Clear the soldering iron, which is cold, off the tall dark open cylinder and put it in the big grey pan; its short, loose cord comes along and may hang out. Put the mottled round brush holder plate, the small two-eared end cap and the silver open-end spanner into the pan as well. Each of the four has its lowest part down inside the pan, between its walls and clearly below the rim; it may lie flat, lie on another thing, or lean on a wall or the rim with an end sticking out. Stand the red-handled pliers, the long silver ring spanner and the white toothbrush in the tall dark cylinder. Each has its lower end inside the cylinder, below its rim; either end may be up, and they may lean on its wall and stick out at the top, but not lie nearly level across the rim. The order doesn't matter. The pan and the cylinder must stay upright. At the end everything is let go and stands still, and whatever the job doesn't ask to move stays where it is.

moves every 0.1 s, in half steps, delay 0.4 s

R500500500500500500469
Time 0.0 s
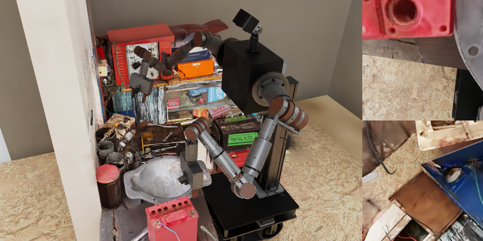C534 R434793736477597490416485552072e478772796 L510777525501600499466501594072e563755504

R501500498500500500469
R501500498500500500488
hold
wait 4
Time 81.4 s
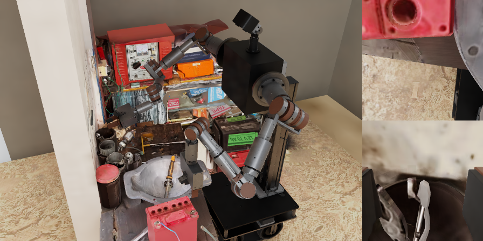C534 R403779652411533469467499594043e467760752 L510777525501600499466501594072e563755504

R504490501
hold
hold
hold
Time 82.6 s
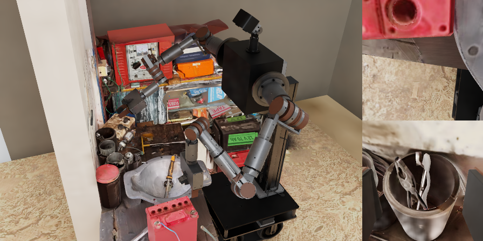C534 R417767656420553471466501594043e462752750 L510777525501600499466501594072e563755504

hold
hold
hold
hold
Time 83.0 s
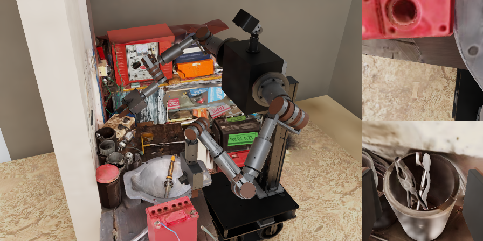C534 R417767656420553471466501594043e462752750 L510777525501600499466501594072e563755504

done
